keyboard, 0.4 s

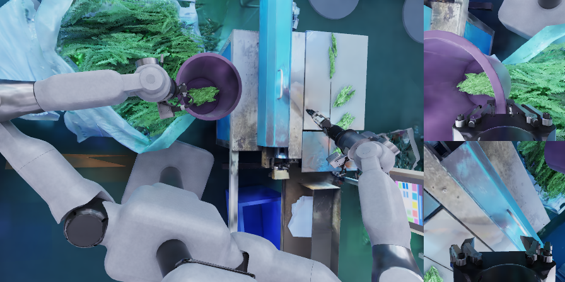R 547 809 50, -7 88 47, -77 -34 53, 79. L 39 882 132, 29 95 5, -93 30 -20, 17. Camera 1717, 18 98 -5, 98 -18 0

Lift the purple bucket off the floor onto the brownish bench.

L> d112 s6 e7 x17
